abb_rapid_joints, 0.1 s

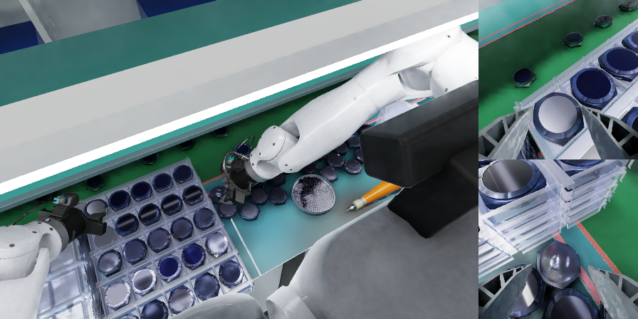R joints -8 -60 -37 -101 91 14 -18, 385 32 32, 32 48 -82, 84 -55 1, 62. L joints -86 21 105 -92 -39 19 -28, 453 347 88, 62 -36 -70, -61 -78 -13, 53. Camera 21 171 727, 51 -27 -82, -46 -89 0
T_ROB_R: MoveAbsJ [-8.1,-60.0,-36.9,-101.1,91.0,14.0,-18.1], vmax, fine, tool0;
T_ROB_R: g_MoveTo 61.7;
T_ROB_L: MoveAbsJ [-86.4,21.3,105.5,-91.9,-39.4,19.1,-27.9], vmax, fine, tool0;
T_ROB_L: g_MoveTo 53.2;

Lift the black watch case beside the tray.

T_ROB_R: MoveAbsJ [-8.8,-61.1,-36.7,-100.0,91.2,13.9,-18.1], vmax, fine, tool0;
T_ROB_R: g_MoveTo 61.4;
T_ROB_L: MoveAbsJ [-87.0,22.1,105.5,-90.4,-40.2,18.2,-29.6], vmax, fine, tool0;
T_ROB_L: g_MoveTo 12.3;
